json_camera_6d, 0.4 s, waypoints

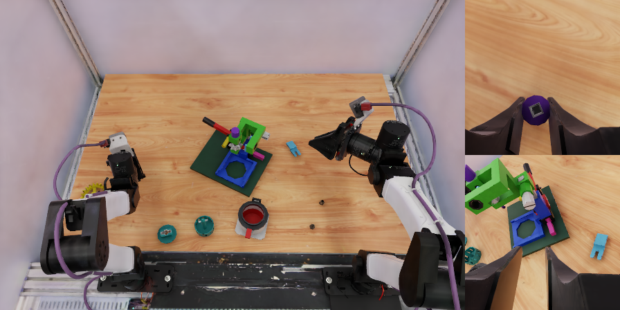R 226 -41 883, -77 -43 47, 63 -37 68, 27. L -325 37 1040, -30 -43 85, 93 -31 17, 25. Camera 954, -2 -52 -86
{"right": {"position": [0.226, -0.041, 0.883], "rotation": [0.120, -0.822, -0.557, 0.632, -0.369, 0.681], "gripper": 0.027}, "left": {"position": [-0.325, 0.037, 1.040], "rotation": [-0.195, -0.846, -0.497, 0.935, -0.314, 0.167], "gripper": 0.025}}

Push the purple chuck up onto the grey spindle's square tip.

{"right": {"position": [0.226, -0.041, 0.883], "rotation": [0.120, -0.821, -0.558, 0.632, -0.370, 0.681], "gripper": 0.028}, "left": {"position": [-0.305, -0.014, 1.033], "rotation": [-0.421, -0.738, -0.527, 0.697, -0.635, 0.333], "gripper": 0.011}}
